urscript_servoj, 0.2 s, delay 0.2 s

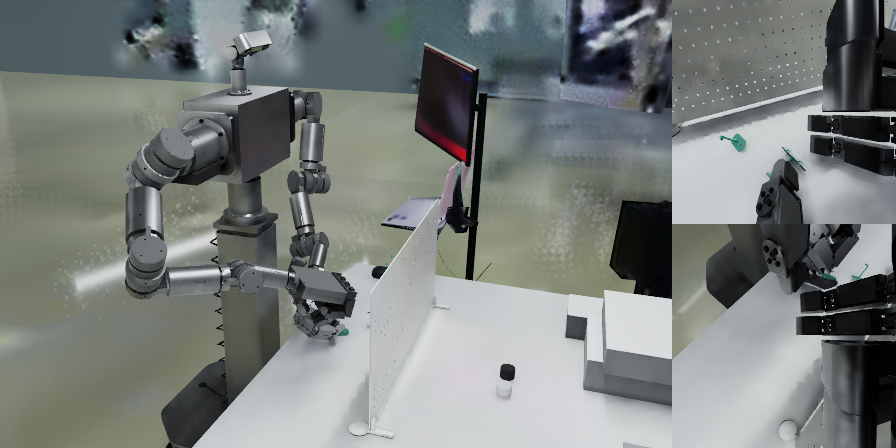R joints 132 -44 -154 -97 48 13 14, 295 -202 170, -30 0 -96, -95 5 30, 18, tips -109 -55 139, -104 -73 136, -81 -90 136, -51 -80 42, -35 -101 42. L joints -92 -107 -59 26 -109 -36 35, 293 -7 39, 82 28 -51, 43 -87 22, 42, tips -108 55 142, -118 99 142, -94 116 143, -46 83 42, -29 104 40. Camera 898 -1679 1015, -32 88 -34, 94 34 0
servoj([2.3054, -0.7643, -2.6846, -1.6937, 0.8352, 0.2235, 0.2524]) # right
rq_move(226) # right
set_thumb([-0.109, -0.055, 0.139]) # right
set_index([-0.104, -0.073, 0.136]) # right
set_middle([-0.081, -0.090, 0.136]) # right
set_ring([-0.051, -0.080, 0.042]) # right
set_little([-0.035, -0.101, 0.042]) # right
servoj([-1.5994, -1.8598, -1.0223, 0.4477, -1.9033, -0.6253, 0.6066]) # left
rq_move(191) # left
set_thumb([-0.108, 0.055, 0.142]) # left
set_index([-0.118, 0.099, 0.142]) # left
set_middle([-0.094, 0.116, 0.143]) # left
set_ring([-0.046, 0.083, 0.042]) # left
set_little([-0.029, 0.104, 0.040]) # left

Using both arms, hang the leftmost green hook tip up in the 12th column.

servoj([2.3028, -0.7675, -2.6791, -1.6935, 0.8349, 0.2200, 0.2549]) # right
rq_move(229) # right
set_thumb([-0.109, -0.056, 0.139]) # right
set_little([-0.035, -0.101, 0.041]) # right
servoj([-1.6130, -1.8758, -1.0550, 0.3968, -1.9133, -0.6405, 0.6534]) # left
rq_move(194) # left
set_thumb([-0.108, 0.056, 0.142]) # left
set_index([-0.117, 0.098, 0.142]) # left
set_middle([-0.094, 0.115, 0.143]) # left
set_ring([-0.047, 0.084, 0.041]) # left
